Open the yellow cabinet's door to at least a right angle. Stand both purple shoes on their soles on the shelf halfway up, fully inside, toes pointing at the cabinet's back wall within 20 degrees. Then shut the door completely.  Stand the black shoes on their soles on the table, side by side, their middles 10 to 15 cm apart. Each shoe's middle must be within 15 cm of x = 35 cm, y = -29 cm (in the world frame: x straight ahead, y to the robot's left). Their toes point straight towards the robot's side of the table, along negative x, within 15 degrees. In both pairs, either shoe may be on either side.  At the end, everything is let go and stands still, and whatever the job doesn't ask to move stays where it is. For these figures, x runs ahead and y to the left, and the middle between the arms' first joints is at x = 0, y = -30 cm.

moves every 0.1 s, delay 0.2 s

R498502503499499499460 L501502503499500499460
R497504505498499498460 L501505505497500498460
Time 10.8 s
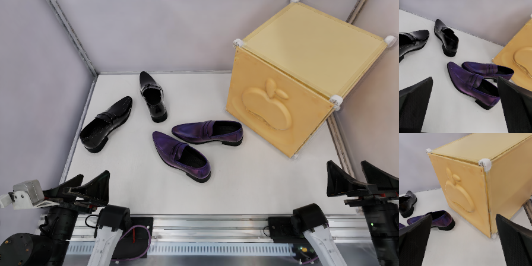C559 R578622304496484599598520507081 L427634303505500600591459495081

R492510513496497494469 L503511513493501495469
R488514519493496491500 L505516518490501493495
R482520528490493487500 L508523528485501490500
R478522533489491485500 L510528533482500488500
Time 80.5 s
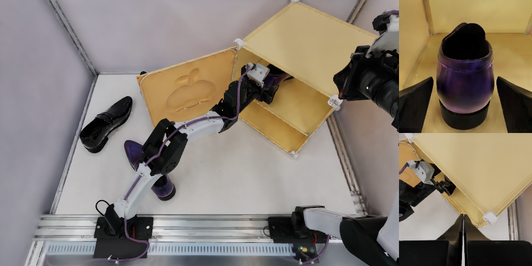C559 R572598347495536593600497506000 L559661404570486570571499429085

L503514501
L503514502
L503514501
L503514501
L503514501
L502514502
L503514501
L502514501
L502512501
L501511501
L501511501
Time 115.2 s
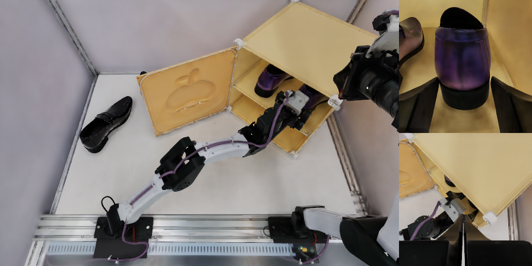C559 R572598347495536593600497506000 L584664377574490567567501426069

L495499514503498499490
L496501515503498499490
L496503516503498499490
L496503515503498499517
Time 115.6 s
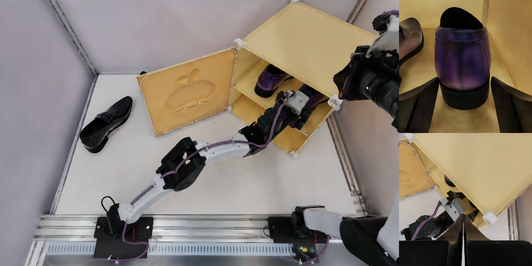C559 R572598347495536593600497506000 L584664377574489567567501426069

L494502515502498500517
L494501514502498500517
L493500513502498500500
L494503511
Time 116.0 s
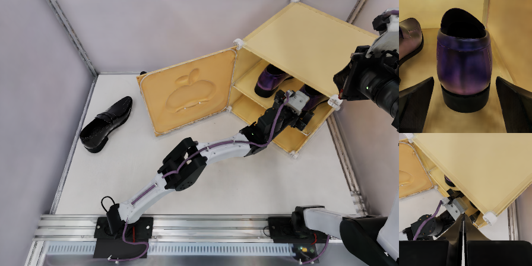C559 R572598347495536593600497506000 L585664378573488567567501426085

L495505510
L495505510
L495505510
L495505510
L495505510
L495505509
L496504507
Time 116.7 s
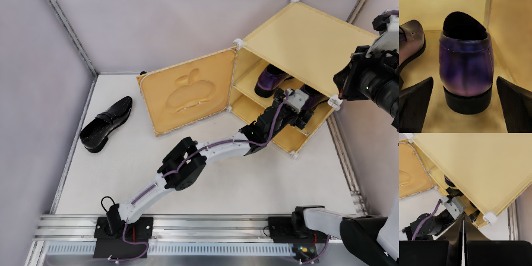C559 R572598347495536593600497506000 L584664380573488567568501426085

L497503506
L496503506
L496503506
L496503506
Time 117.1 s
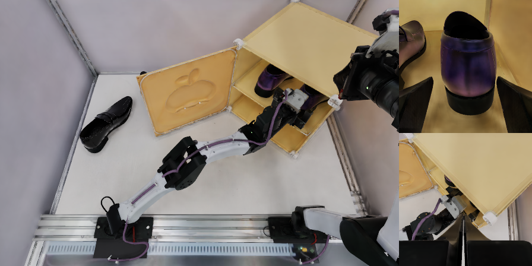C559 R572598347495536593600497506000 L584664380574487566567501426085

L496503506
L496503506
L496503505
L497503505
L497503504
L497503504
L497503504
L497503504
L497503504
L497503504
L497503504
L498503503
L498503502
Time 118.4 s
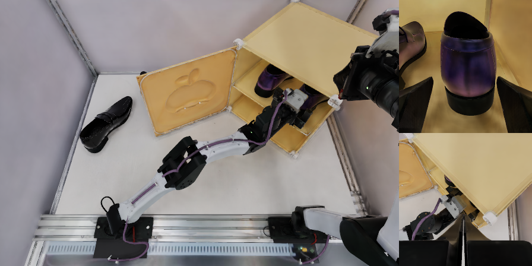C559 R572598347495536593600497506000 L584664380574487566567502426086

L499503501
L499503501
L499503501
L499503501
L499503501
L499503500
L499503500
L499503501
L499503501
L495499497
L491494493
L483492485498498501500
L477486479496498502500
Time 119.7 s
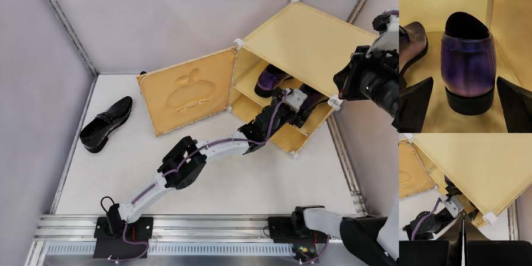C559 R572598347495536593600497506000 L583667380573488567568502426086

L471468470497498500500
L470457461498499499500
L477456462499501497500
L477456460499503496500
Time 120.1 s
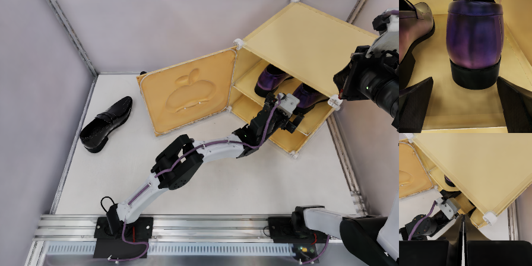C559 R572598347495536593600497506000 L574670378570496572572503430086

L477460456499505495500
L478469456498506496500
L474468458498507495500
L472465461498508494500
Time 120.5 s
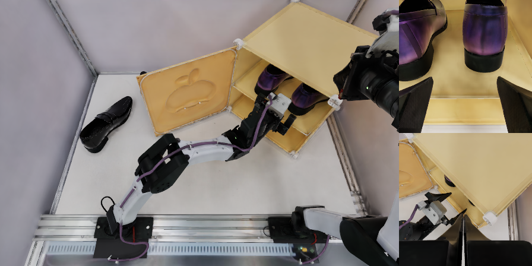C559 R572598347495536593600497506000 L563666372568500573573504432086

L470469463498509495500
L467469468499509494500
L464473473499509495500
L461478476499508496500
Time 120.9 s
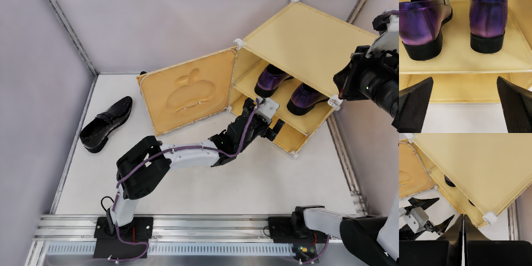C559 R572598347495536593600497506000 L551662365569503572572503431086

L472479480499508495500
L473481480499508496500
L472486478498509497500
L464493478496509499500
